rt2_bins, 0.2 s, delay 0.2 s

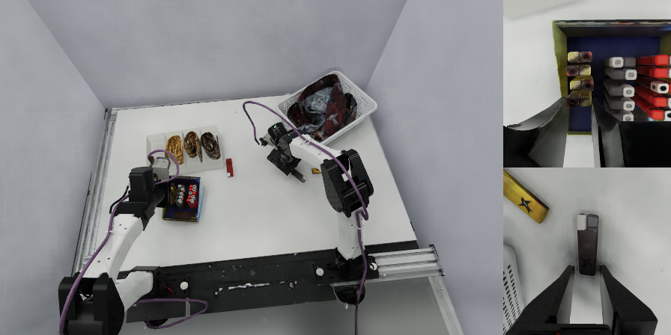R 387 -184 25, 29 -4 -96, -65 72 -23, 32. L 292 268 92, 68 -11 -73, -16 -99 0, 23. Camera -128 -1 987, 48 -3 -87, -9 -100 -2

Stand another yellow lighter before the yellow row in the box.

0 127 128 128 128 128 128 164 128 128 128 128 128 128 224
